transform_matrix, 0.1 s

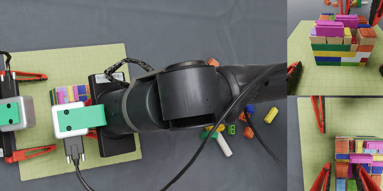R 342 -2 59, -2 21 -98, 99 13 1, 30. L 356 57 9, 10 -93 -34, -99 -11 0, 98. Camera 303 190 704, 10 -39 -91, -5 -92 39
right matrix: -0.126 0.992 -0.017 0.342 0.969 0.127 0.214 -0.002 0.214 0.010 -0.977 0.059; gripper: 0.030
left matrix: 0.036 -0.994 0.103 0.356 -0.340 -0.109 -0.934 0.057 0.940 -0.002 -0.342 0.009; gripper: 0.098

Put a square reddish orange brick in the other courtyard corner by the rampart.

right matrix: -0.121 0.992 -0.020 0.343 0.969 0.123 0.213 -0.004 0.214 0.006 -0.977 0.062
left matrix: 0.041 -0.993 0.108 0.354 -0.350 -0.115 -0.930 0.059 0.936 0.000 -0.352 0.003
